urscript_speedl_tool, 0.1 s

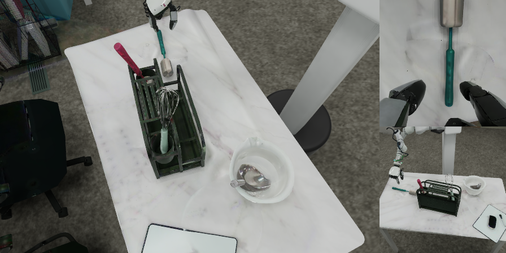R -109 814 883, 2 100 -8, -98 0 -21, 46, tips 23 53 166, 20 124 175, 2 86 100, -18 84 90, -36 85 87. Camera 941, 0 89 45, 100 0 0

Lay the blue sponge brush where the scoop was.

halt
